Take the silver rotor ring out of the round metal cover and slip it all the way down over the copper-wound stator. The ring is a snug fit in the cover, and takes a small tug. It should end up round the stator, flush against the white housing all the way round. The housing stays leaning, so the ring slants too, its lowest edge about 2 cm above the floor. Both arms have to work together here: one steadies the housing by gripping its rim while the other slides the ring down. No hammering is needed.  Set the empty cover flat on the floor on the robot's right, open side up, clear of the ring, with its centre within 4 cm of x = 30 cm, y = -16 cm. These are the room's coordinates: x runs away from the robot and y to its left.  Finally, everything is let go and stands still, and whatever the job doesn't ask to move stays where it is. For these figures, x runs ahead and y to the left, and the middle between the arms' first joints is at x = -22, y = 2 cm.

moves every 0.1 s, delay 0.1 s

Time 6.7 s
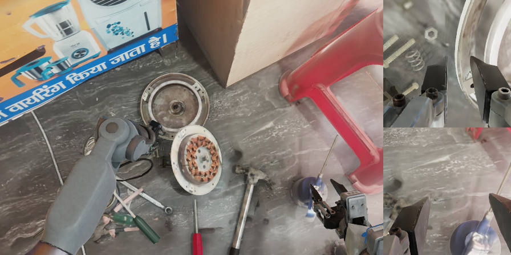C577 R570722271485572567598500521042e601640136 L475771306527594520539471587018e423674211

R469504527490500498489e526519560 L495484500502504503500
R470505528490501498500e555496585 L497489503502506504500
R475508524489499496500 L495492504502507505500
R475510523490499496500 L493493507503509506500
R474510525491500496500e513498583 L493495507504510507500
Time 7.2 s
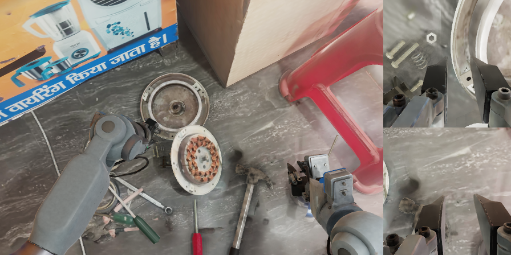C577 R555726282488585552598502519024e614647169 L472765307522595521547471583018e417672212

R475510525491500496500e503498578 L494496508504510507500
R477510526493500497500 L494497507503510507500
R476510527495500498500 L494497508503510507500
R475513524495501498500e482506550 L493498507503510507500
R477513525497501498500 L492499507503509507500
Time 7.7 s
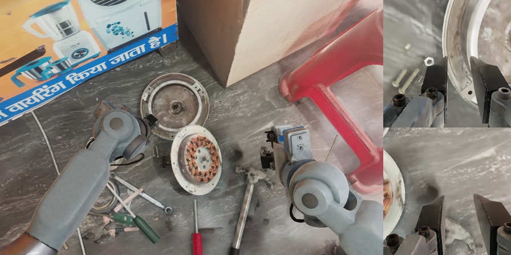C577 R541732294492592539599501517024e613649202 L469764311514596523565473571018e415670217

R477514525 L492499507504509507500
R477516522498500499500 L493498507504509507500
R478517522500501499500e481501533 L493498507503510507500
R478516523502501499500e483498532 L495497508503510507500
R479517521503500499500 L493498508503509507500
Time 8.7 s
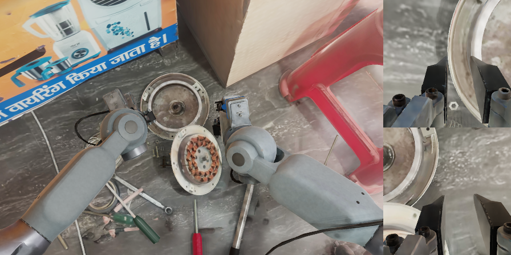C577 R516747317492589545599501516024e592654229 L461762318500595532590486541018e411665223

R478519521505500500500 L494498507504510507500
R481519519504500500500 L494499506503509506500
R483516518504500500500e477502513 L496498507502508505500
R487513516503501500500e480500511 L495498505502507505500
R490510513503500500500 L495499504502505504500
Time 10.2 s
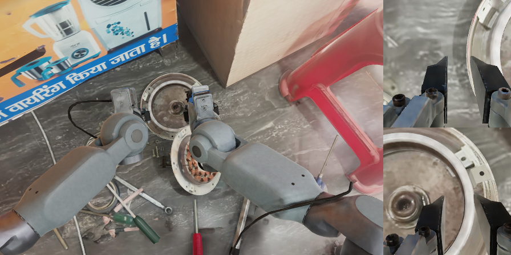C577 R499761332490582556599500516024e570658238 L456761324493591541599500517018e406661228

hold
hold
hold
R505509502494502499500 L505510505500502500500
R510518504488504498500 L509520509500504500500
R511518508492503498500 L506523507
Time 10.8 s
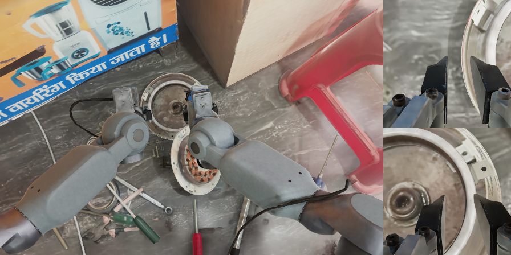C577 R499764332492586551599501515024e567658239 L458763325495591542599499515018e407661229

R509516508497502499500 L499520503
R506519502 L497518503
R503517502 L498517502
R502510501500500499476 L499510501500500501482
R503504500500500499476 L499504500500500501482
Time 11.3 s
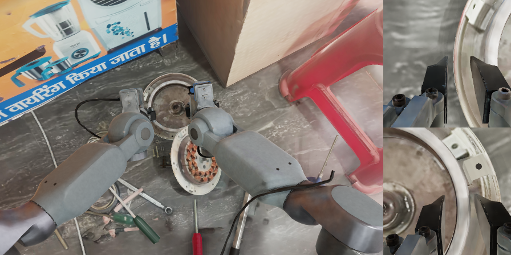C577 R501771334493588547599501513020e560658242 L459772327495591542599499513015e413662232

R501501500500500500485 L500500501500500500490
R501501500500500500490 L499500500500500500493
R501501500500500500490 L499500500500500500493
R501501499500500500490 L499501500500500500493
R501498499 L499500500
R500495499 L499498500
R499492499 L498497500
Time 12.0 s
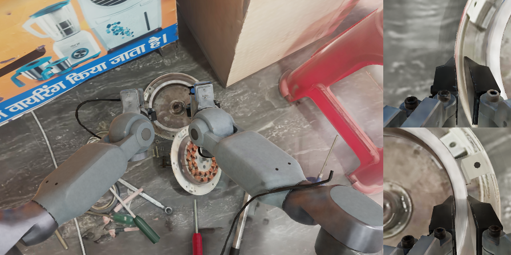C577 R502772334494588547599500513011e560658242 L460772327496591542599499513008e413662232

R497490501e506494505 L496497501
R496489502e505493507 L495498502
R495488505 L494498502
R494487506 L493498502
R496487505 L494499503
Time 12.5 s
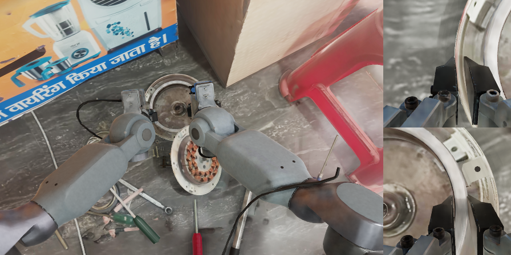C577 R502769334495589546599499513012e562656243 L460772326496591541599499512008e413662232

R496484506 L495499502
R495483508 L495499502
R494483508 L496499502
R495485508 L497499501
R496487507e501492508 L497499501
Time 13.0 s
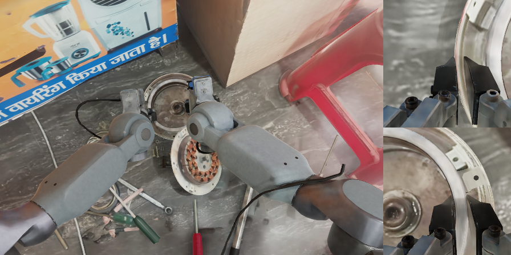C577 R501763335494589546599499513011e564655244 L460772327496591541599499513007e413662232

R496489507e501491509 L497500501
R496488508 L497500501
R496488507 L497500501
R496490505 L497500501
R497492504 L497500501e498497504
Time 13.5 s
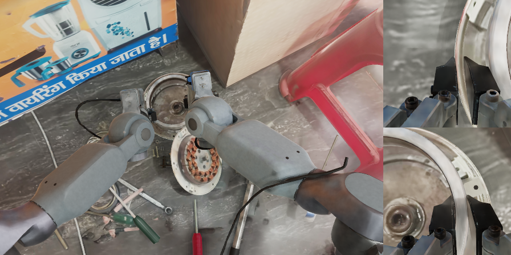C577 R501760337494589546599499513011e564652247 L460772327496591542599499513007e413662232

R497494504 L498500501e498497504
R498495503
R499496503
R498496503
R498496503
R498496503
R498496503
R498496503
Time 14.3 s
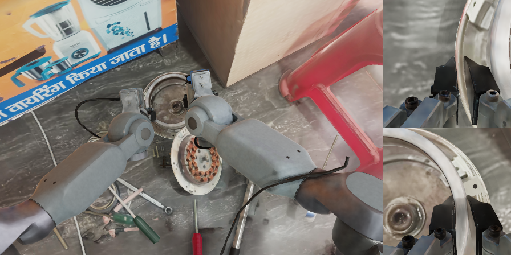C577 R500759337494588546599500513011e565652247 L459771327495591542599499513007e412661233

R499498502
hold
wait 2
R503500502
R507500503
R510500504 L500500500500500501514
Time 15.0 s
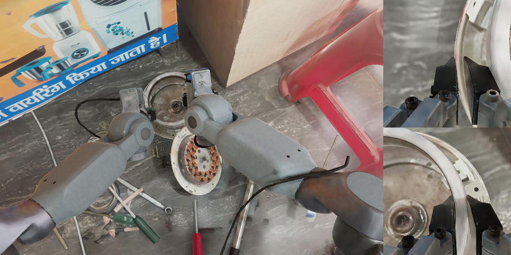C577 R500758338493588547599500513011e565652247 L459771327495591542599499513007e412661233

R510500503 L500500500500500501512
R508497503499501501490 L502499500500500500511
R507495502e509493504 L504499501
R505479500499504508490e525491500 L501478495500502494500
R503465497499506513490 L497458489499503489500
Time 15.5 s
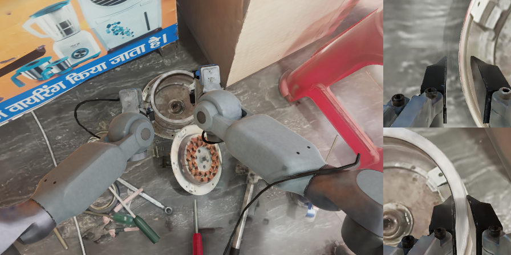C577 R504757339492589545599503511011e570650247 L458771326495591541599500513019e411660232

R507466491499507515490 L500454488500504486515
R508475483499506515490 L517460485500505483515
R506489480498504511490 L519474485499504487511
R511498478498504510490 L514478488499503489500
R514501474498505512490 L519478486499504487500
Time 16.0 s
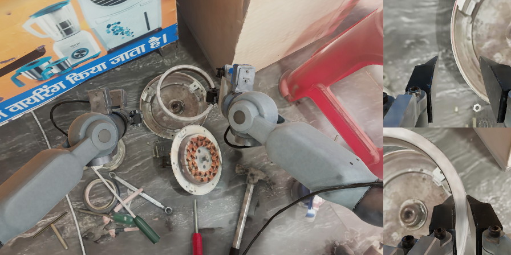C577 R510745334478586546597525499011e588648239 L458755320516591538597479509033e393653225

R522505471498505511490 L515478486500503487500e479484492
R522506470498505511490 L514482488500503489500e482485496
R518504470498505512490 L513486490499503492500
R519505469498505511490 L513487491499503492500
R521506469498505511490 L512486491500502492500
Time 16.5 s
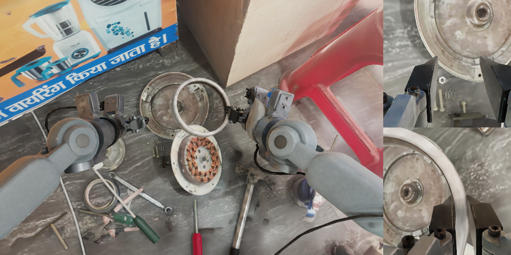C577 R521747321465582546589544489011e603648224 L464747313534587535592462506034e385648221

R520506469498505512490 L510487490500502492500
R520506470498505511490e519499465 L512487490500502491500e489488498
R513510467498505510490e513502466 L514486483499503489500e486486496
R505513465498504510490 L516484476499504487500
R500512468498503509490 L516487477498504488500
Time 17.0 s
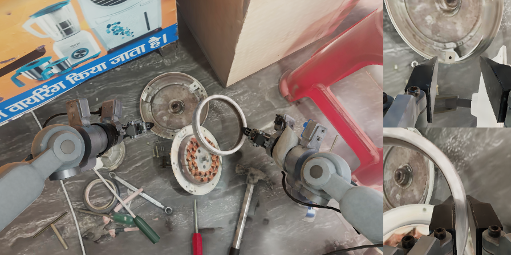C577 R530750306455575548578559480011e613647209 L468741307549581533585447503034e379643218

R496513472499503506490 L513493476498503490500
R492512476499502505490 L512495479499502491500
R488512475499501505490 L509498479499502493500
R489510479499501504490 L509498483500502494500
R492510482499501503490 L508498486500502495500e495493499
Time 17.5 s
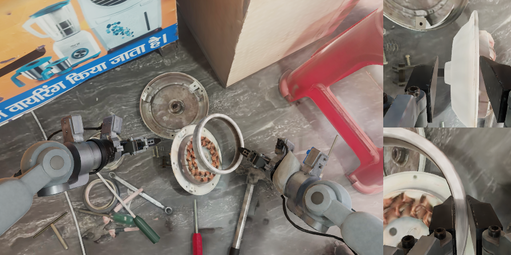C577 R528756294450571550571566476011e614648202 L473739297562573529576435502034e376641213

R494506489 L506498491500501497500e496493502
R495505491 L505497493500501497500
R495504492499500502490 L507496492500501496500
R494505490 L506498491500501497500
R495505490e497505492 L505499491500501497500
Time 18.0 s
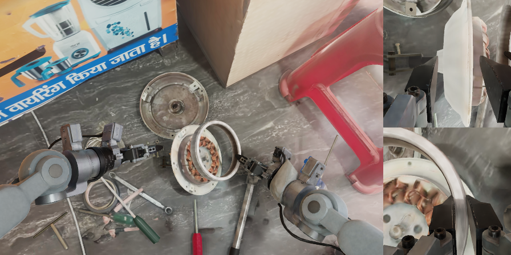C577 R526758291449570550569568475011e613649199 L474739293566570528572431501034e374639213

R495505490500501502490e497505491 L506497491500501497500
R495504491 L505498491500501497500
R495504492 L506498493
R495502494 L504498496
R496501496 L503497498e499497503
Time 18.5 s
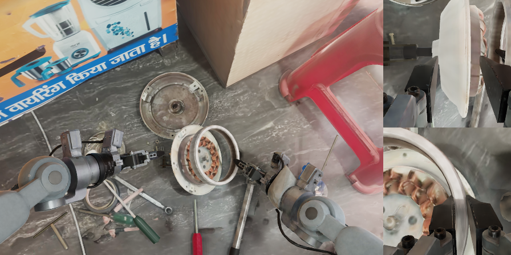C577 R525760288449570550568569474011e612651197 L475739289568568527570429501034e374639211

R497501497 L503497499
R497501497 L504496499
R497501497 L504496500
R497500497 L504497500
R497500497 L504497500
R497501497 L504497499
R497501497 L504497500
R498501497 L504497500
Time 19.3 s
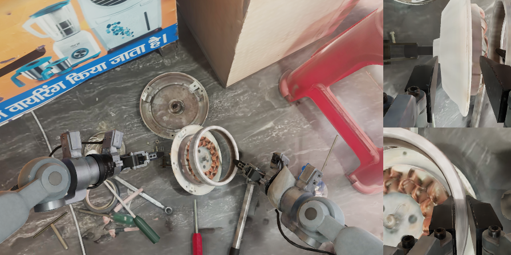C577 R525760288449569550568569474011e612651197 L475739289568568527570429501034e373638212

R499500497 L504497499
R499501497 L504497499
R498501498 L504497500
R499500498 L504497500
R499500498 L504497499
R499500498 L504497499
R499500498 L504497499
R499500498 L504497500
R498500498 L504497500
R499500498 L503497499
L503497499
L503497500
L503497500
L503498500
R498501500499500501490 L509503502500500499492
R498502500 L514507504500500499492
R499502501 L515508504500500499494
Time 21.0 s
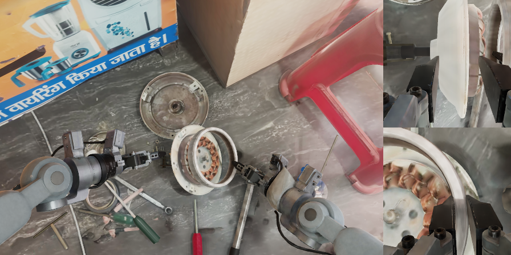C577 R524760286448569549567569474011e612651197 L478740289569567527570428501030e374639212

R499501502 L511507504
R498501502 L508506503
R499501502 L505503502
R499501502 L504503502
R499502502 L505504503
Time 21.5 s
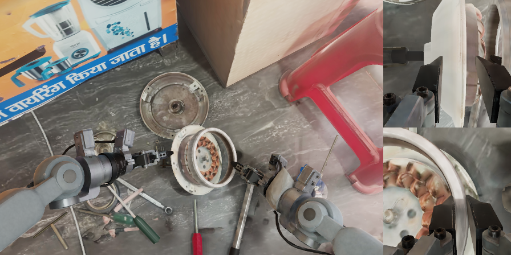C577 R524761286447569549567569473011e612651197 L482743290569567527569428501026e378643214

R498502502499499501490 L507504502
R498502502 L506504503
R499501503 L506504503
R499500503 L503502502500500500474
R499500502 L501500501500500500474
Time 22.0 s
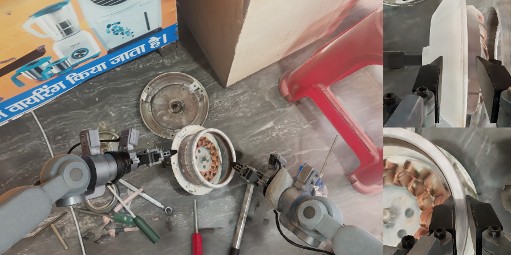C577 R523762286446570548567570473011e611652198 L484745291569567527569428501022e380645215

R499500502 L502498501500500500483
R499499502 L503498500500501500486
R499499502 L503498500500501499486
R500500502 L503497501501500499486
R500500502 L503497501
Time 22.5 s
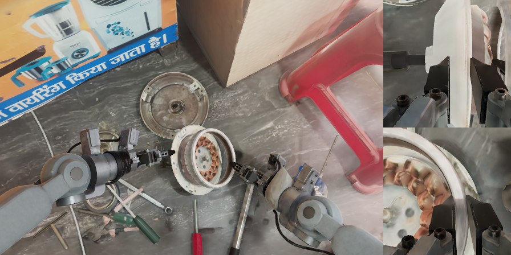C577 R523762286446570548567570473011e611652198 L484746291569568526570429501015e380645216

R500499502 L503498500
R500500502 L503498500
R500500502 L503497501
R500500502 L503497501
R500499502 L503498500
R500499502 L503498500
R499499502 L503498500
R499500502 L503497501
R500499502 L503497501
R500499502 L502498500
R500499502 L502498500
R500500502 L503498500
R496503503 L503498500
R492507502 L502498500
R491509501500501500490 L502498500
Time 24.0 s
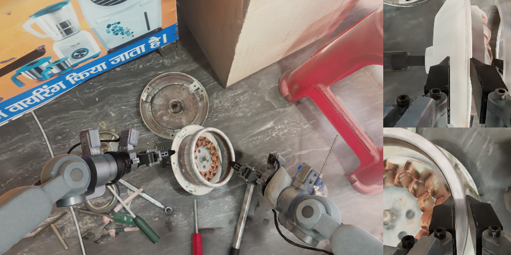C577 R522762287446569548566570473011e610653198 L484746291569568527570428501015e380645215

R493509501 L503498500
R497506500 L503498500
R497505499 L502498500
R497506499 L502498500
R496506499 L503498500
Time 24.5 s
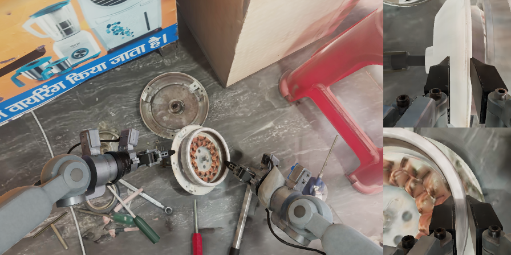C577 R519765287447569549566570473011e607655199 L484746291569567527570428501015e380645215

R495506499 L503498500
R494506499 L502498500
R494506499 L502498500
R496503499 L503498500
R497501499 L503498500
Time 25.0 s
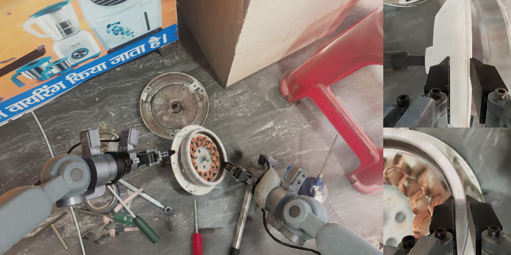C577 R517767287447569549566570473010e605657199 L484746291569567527570428501015e380645215

L502498500
L502498500
L503498500
L503498500
L502498500
L502498500
L503498500
L503498500
L503498500
L502498500
L502498500
L502498500
R499500498 L502498500
R499500499501501498491 L502498500
R499500499503503497491 L502498500
R499499498504503497491 L502498500
R499499498505503496491 L502498500
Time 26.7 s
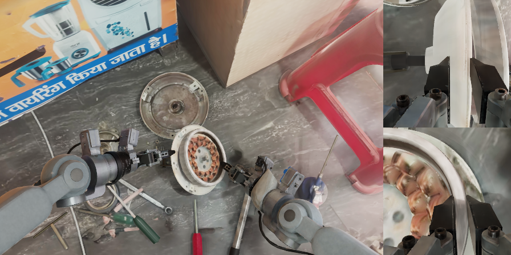C577 R517768287451570552568568473010e604658199 L484746291569567527570428501015e380645215

R498500498505503496491 L502498500
R498500498504503497491 L502498500
R498500498502502499491 L502498500
R498499498 L502499500
R498499498 L502499500
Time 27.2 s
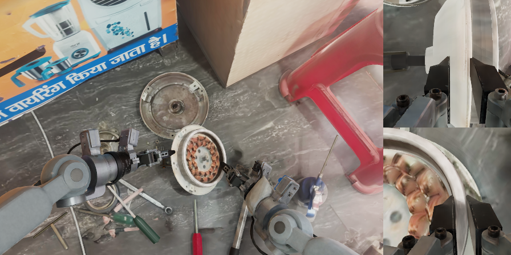C577 R517768287457569559570566474010e603659196 L484746291569567527570429501015e380645215

R498499498 L502499500
R498499498 L502499500
R498499498 L502499500
R498499499
R498499499
R499499499
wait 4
R499499500500500500514
R499499500500500500511
R499499500500500500509
R496498501
R496498501
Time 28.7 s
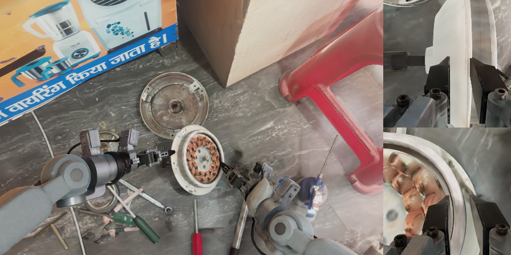C577 R518768287458569559571566474017e604659196 L484746291569568527570429501015e380645215

R496498501
R506488502
R517479503
R516483518498498498505 L500499500500500500530
R510490533496497496500 L499499501500500500530
R507493538497497496500 L497501501500500501525
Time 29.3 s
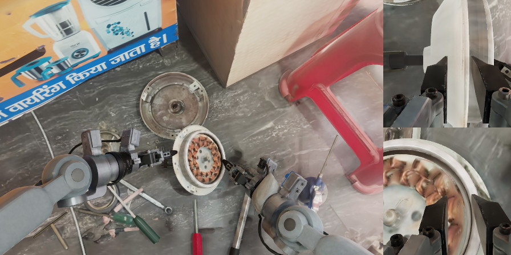C577 R519761289454570555571566475021e607656198 L486744291570566527569427500027e380645215

R507499536497498495500 L487502498499500502508
R506505535495498494500 L479498496
R502504537495498495500e482507524 L476496496500499503500
R501508537496498495500e478509523 L473495493500499503500
R499513535497499495500 L471494489499499503500
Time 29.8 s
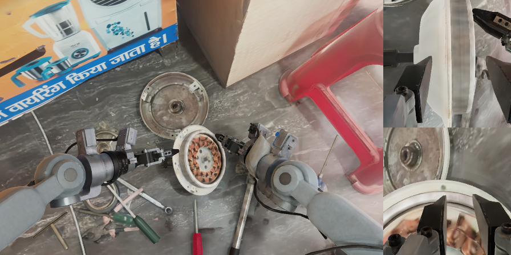C577 R514758306453575547575562477022e601657211 L484739290571565526567426500044e377642214

R498514533497499495500 L469493490499499504500
R502513525497500495500 L470492490499499503500
R507512517497501495500 L471493490500499503500
R509512510498501496500 L473497490500499503500
R509510509498501497500 L477498492499499503500
